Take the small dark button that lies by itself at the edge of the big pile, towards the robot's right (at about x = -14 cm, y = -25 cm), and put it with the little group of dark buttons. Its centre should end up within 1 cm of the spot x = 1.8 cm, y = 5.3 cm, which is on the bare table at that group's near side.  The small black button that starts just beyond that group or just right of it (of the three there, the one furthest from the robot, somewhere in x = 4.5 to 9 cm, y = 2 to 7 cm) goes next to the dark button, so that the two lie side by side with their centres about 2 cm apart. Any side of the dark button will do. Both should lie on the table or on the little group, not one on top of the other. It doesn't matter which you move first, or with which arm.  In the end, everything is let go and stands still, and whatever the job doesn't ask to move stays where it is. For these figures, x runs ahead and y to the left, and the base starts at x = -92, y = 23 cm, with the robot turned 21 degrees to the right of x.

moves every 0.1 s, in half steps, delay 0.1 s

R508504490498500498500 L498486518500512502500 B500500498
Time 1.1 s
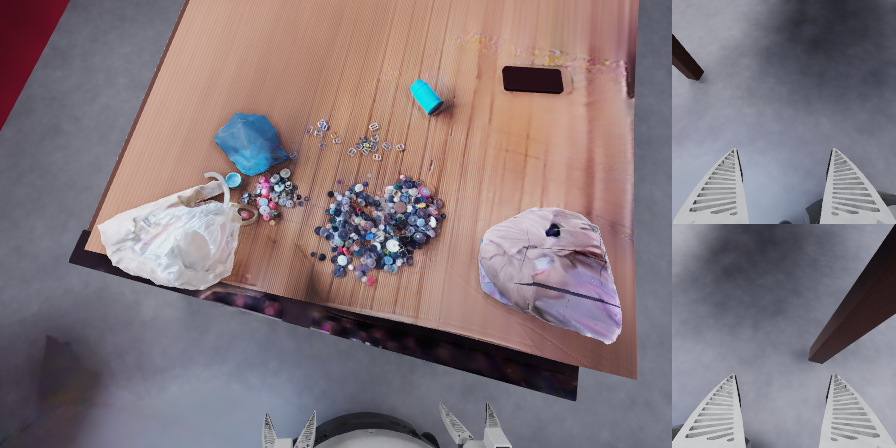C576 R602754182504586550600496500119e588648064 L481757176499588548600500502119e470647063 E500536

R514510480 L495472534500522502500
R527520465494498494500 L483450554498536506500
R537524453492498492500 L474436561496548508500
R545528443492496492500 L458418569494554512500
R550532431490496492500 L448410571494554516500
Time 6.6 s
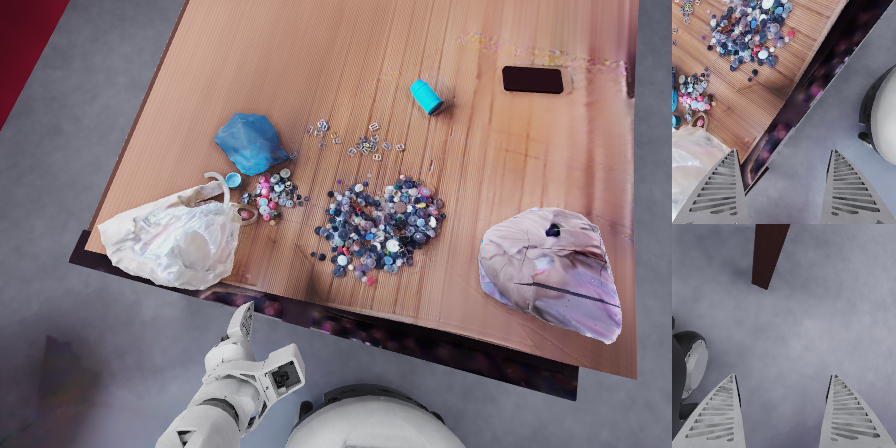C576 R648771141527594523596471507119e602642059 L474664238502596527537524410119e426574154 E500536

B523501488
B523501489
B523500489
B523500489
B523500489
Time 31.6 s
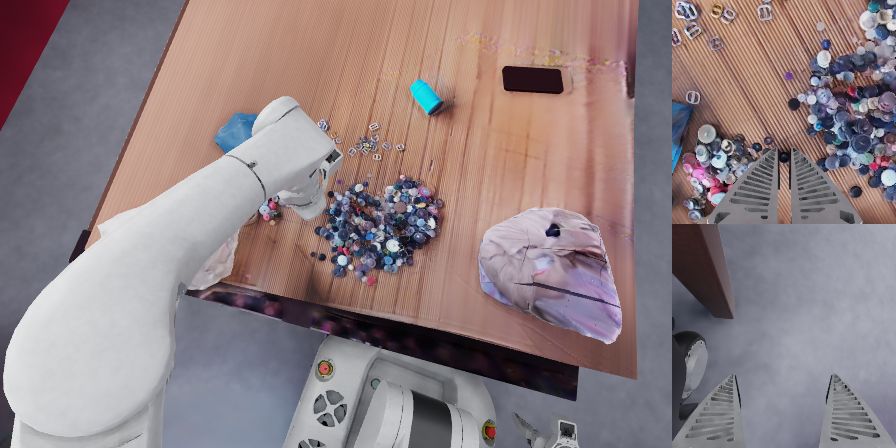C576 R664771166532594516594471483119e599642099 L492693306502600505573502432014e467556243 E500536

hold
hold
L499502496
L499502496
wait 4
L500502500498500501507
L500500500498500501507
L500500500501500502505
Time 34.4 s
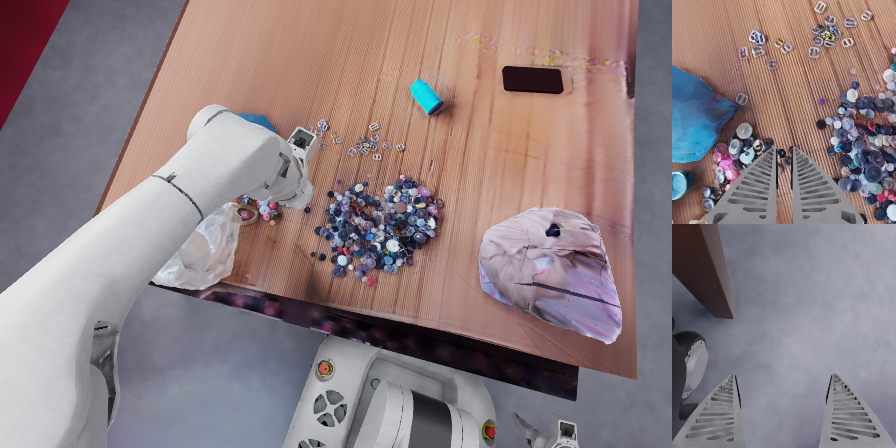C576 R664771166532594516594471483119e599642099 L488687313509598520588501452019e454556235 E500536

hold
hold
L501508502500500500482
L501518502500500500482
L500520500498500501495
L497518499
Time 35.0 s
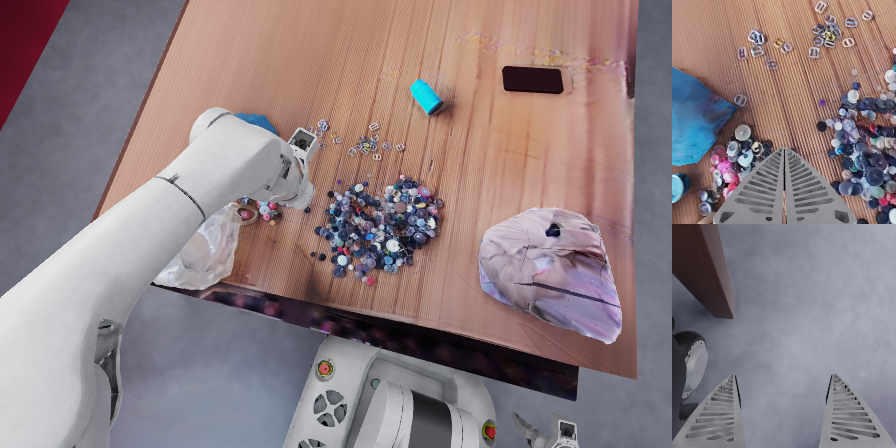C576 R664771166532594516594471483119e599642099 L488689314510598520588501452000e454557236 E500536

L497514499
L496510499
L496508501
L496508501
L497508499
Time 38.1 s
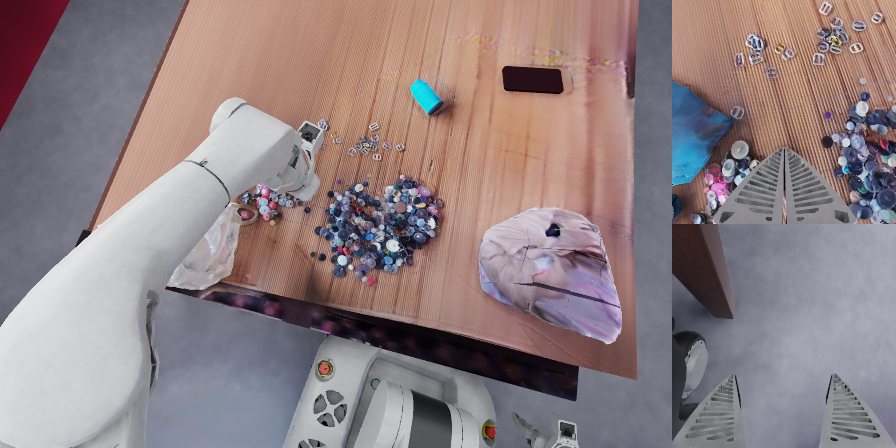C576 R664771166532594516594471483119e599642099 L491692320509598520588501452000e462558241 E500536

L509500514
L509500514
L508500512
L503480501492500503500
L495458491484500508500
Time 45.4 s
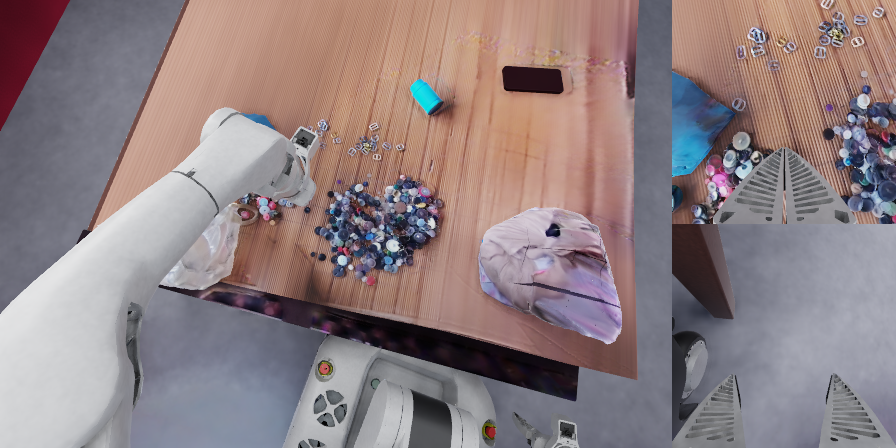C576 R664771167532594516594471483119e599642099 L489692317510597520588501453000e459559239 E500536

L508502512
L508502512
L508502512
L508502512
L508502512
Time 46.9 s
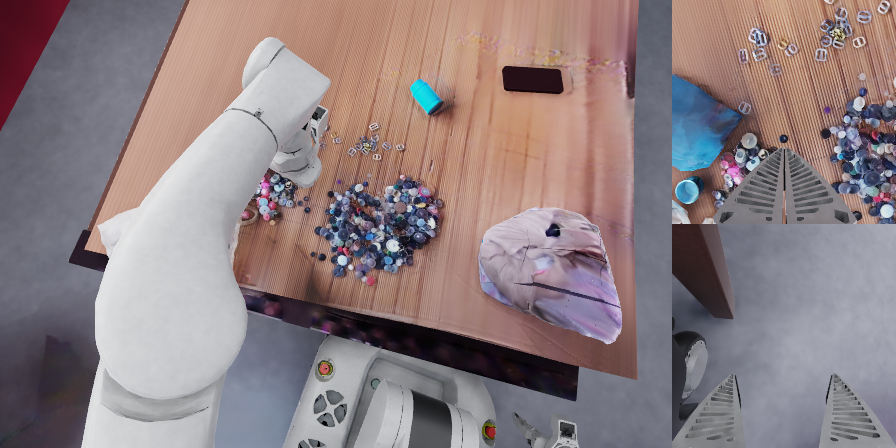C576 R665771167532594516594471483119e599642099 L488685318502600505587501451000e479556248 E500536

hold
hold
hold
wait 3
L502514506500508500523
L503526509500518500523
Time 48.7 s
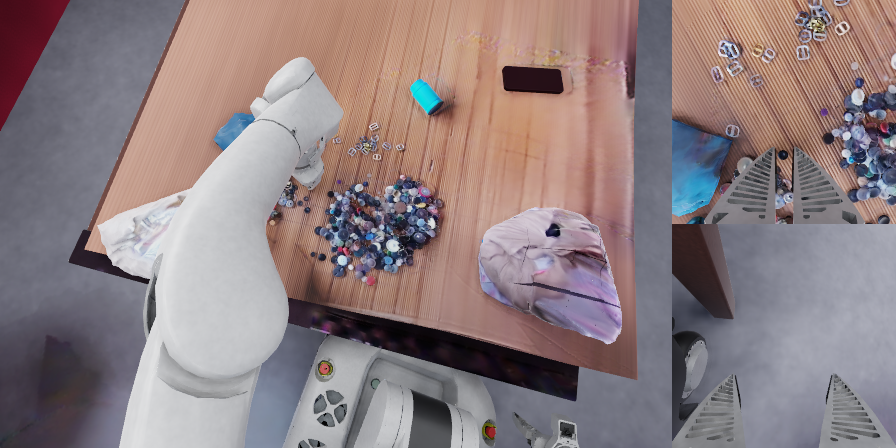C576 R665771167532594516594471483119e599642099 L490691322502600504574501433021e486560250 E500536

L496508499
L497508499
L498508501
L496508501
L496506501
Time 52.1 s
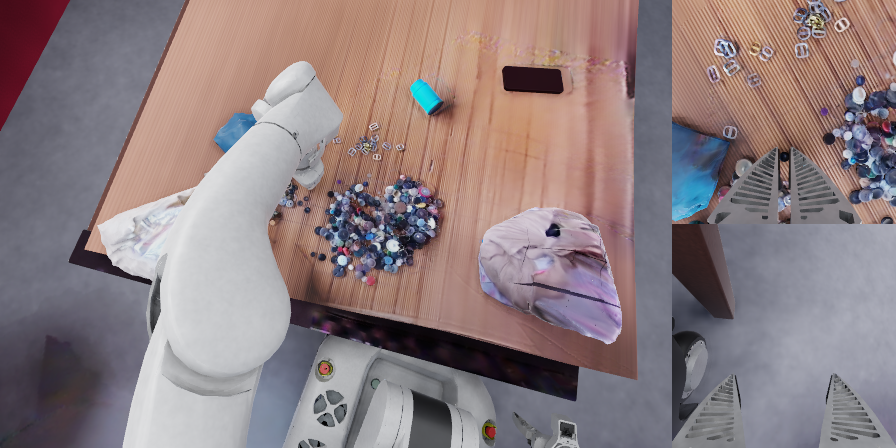C576 R665771167532594516594471483119e599642099 L491691321502600504573501431013e484559249 E500536

L514480461501530504500
L522490450501538502500
L527494452502538499500
L523504462502522499500
L520512472502506499500
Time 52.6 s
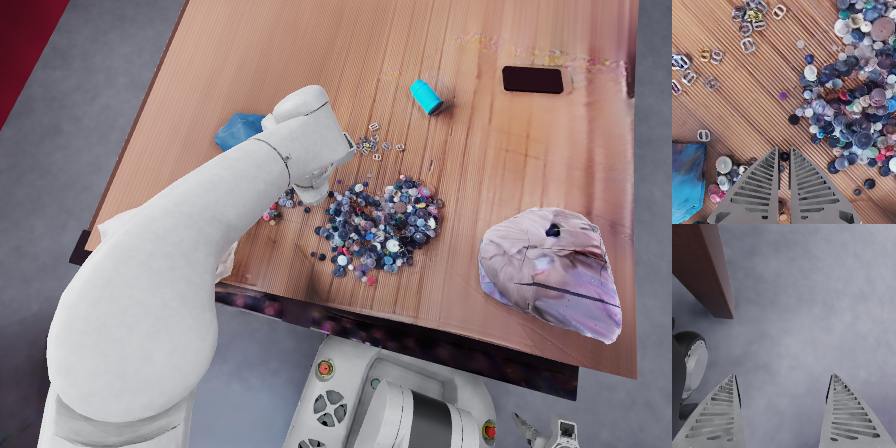C576 R665771167532594516594471483119e599642099 L495690310501600505552504415013e475553246 E500536

L511516483
L504518488
L500516494
L501512496
L504506499
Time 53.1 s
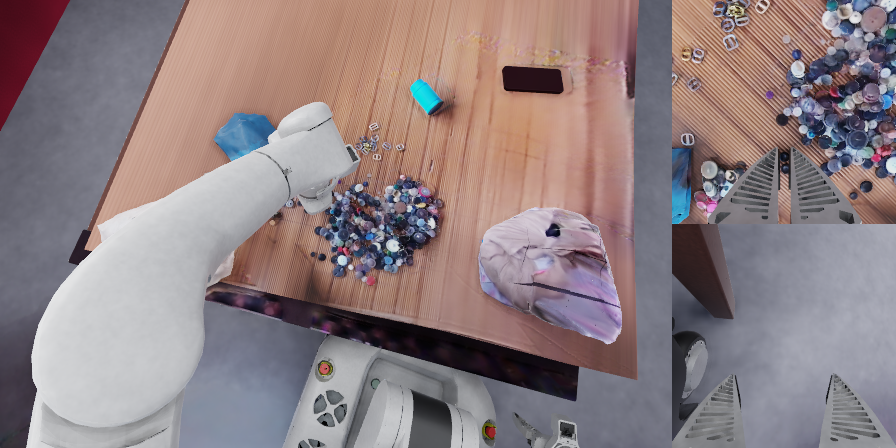C576 R665771167532594516594471483119e599642099 L495693308500600505552504415013e473553245 E500536

L504504501
L504502501
L504502499
L506500498
L506500498
hold
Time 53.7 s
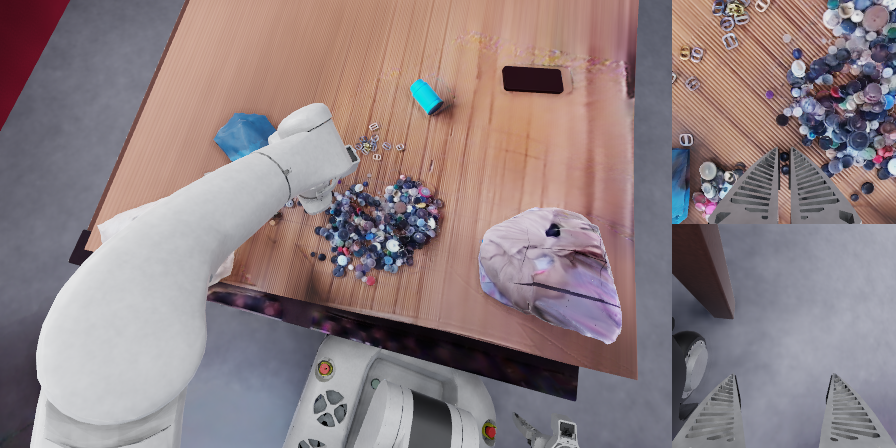C576 R665771167532594516594471483119e599642099 L496693308501600505552504415013e473553245 E500536

hold
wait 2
L500502500500500500508
L500502500500500500508
L500500500500500500506
hold
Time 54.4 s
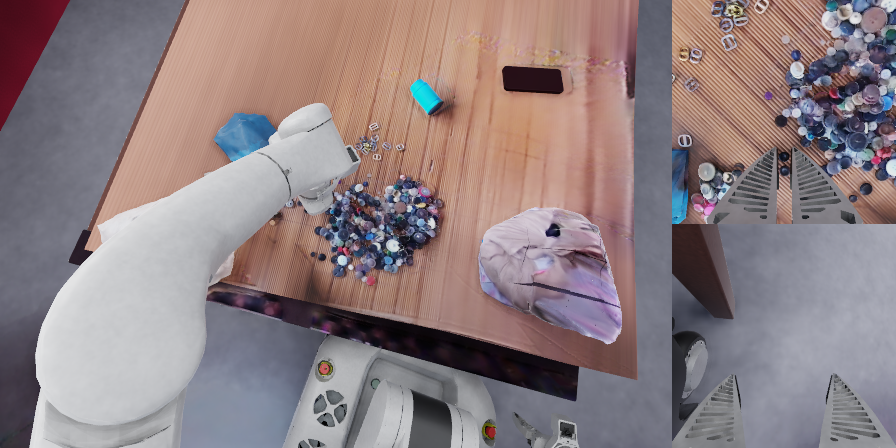C576 R665771167532594516594471483119e599642099 L496693308501600505552504415017e472552245 E500536

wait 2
L498474501
L497446499
L493406498
L490380497
L492392503
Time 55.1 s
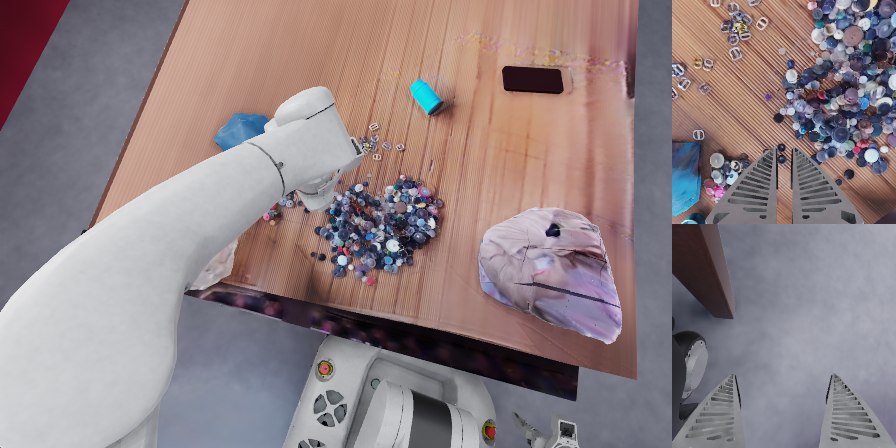C576 R665771167531594516594471483119e599642099 L497678307502600504552503415018e470546242 E500536

L493414505
L492456503
L492484503
L492500501
L492500501
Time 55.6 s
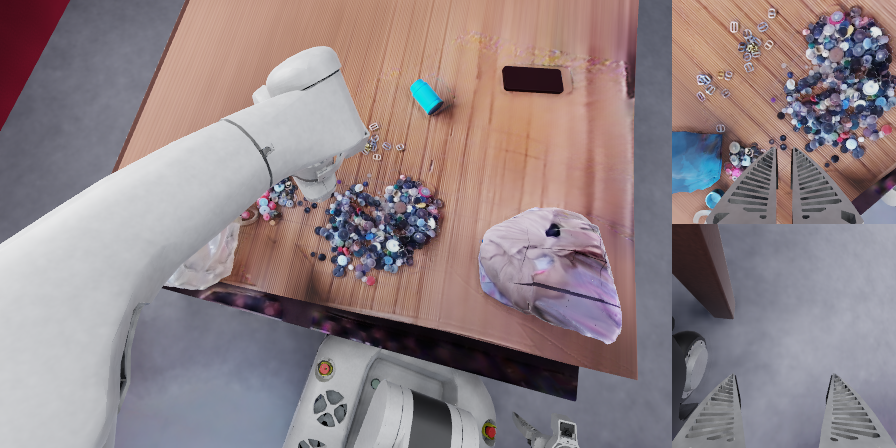C576 R665771167531594516594471483119e599642099 L497667307502600505552503415018e467539239 E500536

L492500501
L492500501
L494500500
hold
hold
hold
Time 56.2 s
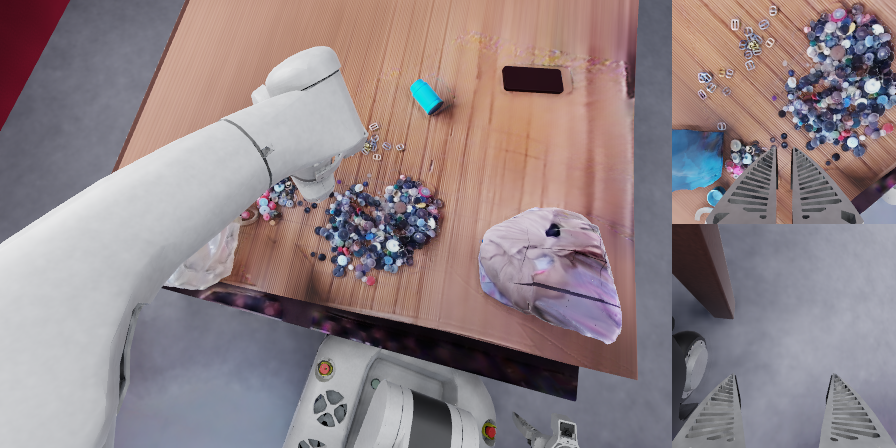C576 R665771167531594516594471483119e599642099 L496667307501600505552504415018e467539239 E500536

hold
hold
hold
hold
hold
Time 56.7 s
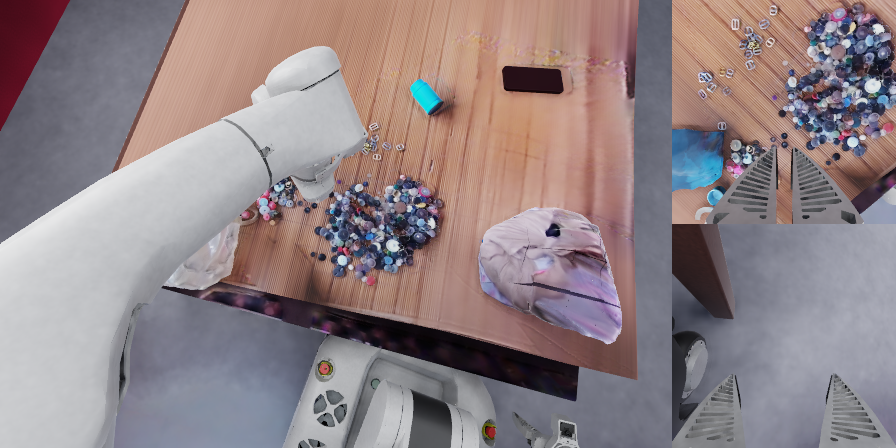C576 R665771167531594516594471483119e599642099 L496667307501600505552504415018e467539239 E500536

hold
hold
hold
hold
hold
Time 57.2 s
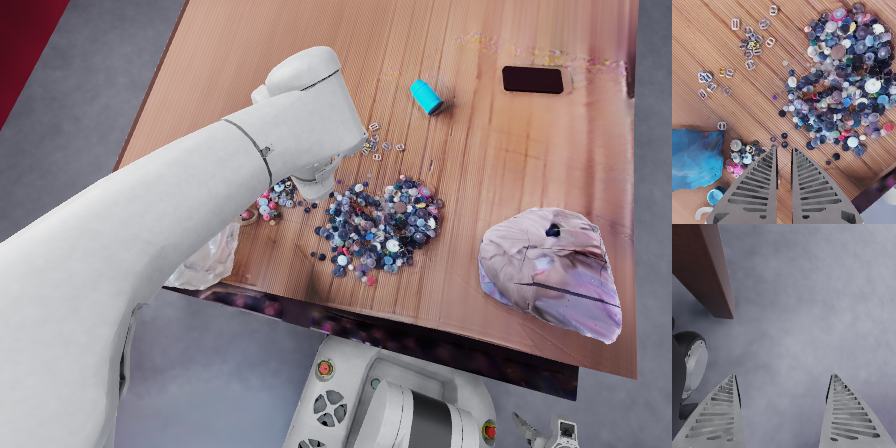C576 R665771167531594516594471483119e599642099 L496667307501600505552504415018e467539239 E500536

done
